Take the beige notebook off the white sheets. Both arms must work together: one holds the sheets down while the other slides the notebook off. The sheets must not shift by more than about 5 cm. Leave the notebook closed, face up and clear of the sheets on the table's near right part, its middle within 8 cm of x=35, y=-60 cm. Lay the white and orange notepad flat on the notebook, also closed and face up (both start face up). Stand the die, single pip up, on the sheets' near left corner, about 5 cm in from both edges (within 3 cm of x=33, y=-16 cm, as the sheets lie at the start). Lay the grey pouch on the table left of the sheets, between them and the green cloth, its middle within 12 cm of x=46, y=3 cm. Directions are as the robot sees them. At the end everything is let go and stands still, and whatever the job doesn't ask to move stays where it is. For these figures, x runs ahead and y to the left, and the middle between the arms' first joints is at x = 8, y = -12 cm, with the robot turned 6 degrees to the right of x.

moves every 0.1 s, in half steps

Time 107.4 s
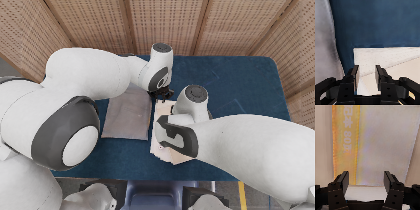C569 R516700297491599496527499404052e544551226 L500705332498598480599499488025e445570269

R431506489501504494500 L520550516503492501500
R434506492 L518544517503494501500
R440508495 L518542517503494501500
R446508501 L517542515503494501500
R461508506 L517540515503494501500
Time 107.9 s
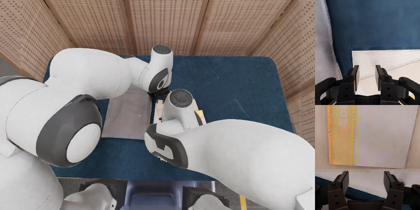C569 R506699293492600496527498404052e542551225 L500707332499598480599499488025e446571270

R466510510502502496500 L515540516503494501500
R467510511 L515540516503494501500
R464510511 L515540516503494501500
R461512510 L517540515501494502500
R460512511 L517540515501494502500
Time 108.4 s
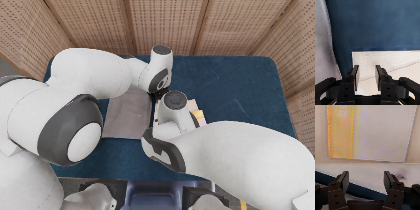C569 R503699292493600497527499404052e541551225 L500708332499598480599499488025e446572270

R460514511 L517540515503494501500
R463514512 L517540515503494501500
R468514513 L517538515503494501500
R474516514 L514538515501494502500
R476516515 L514536515501494502500
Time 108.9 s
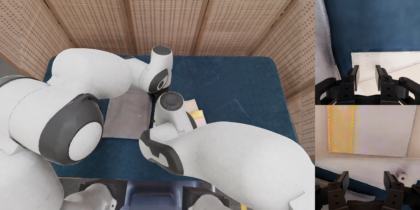C569 R501699292494600497528499404052e541552225 L500709332499598480599499489025e446572271

R479516516 L514536515503494501500
R479514516 L516534514
R480514513 L513526509
R486512509 L508514505
R493508504 L506512501
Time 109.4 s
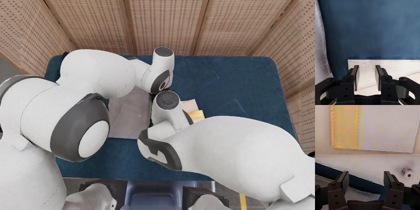C569 R498701294493600497527499404052e541553229 L502711333498598481600500491025e448574272

R501504502 L504512502
R506498501 L504512502
R507494500 L504512502
R504494500 L504512502
R503494498 L504512502
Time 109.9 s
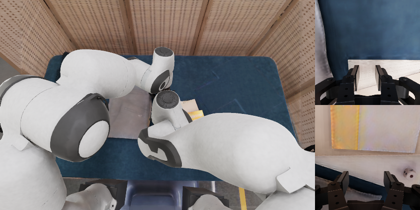C569 R498702294493600497526499403052e541553230 L502711333498598481600500491025e448574272

R503494498 L504512502
R503494498 L504512502
R503494498 L504512502
R503494498 L504512502
R503494498 L504512502
R503496498 L504512502
R504498495 L504512502
R504500495 L504512502
R505500492 L504512502
R505500492 L504512502
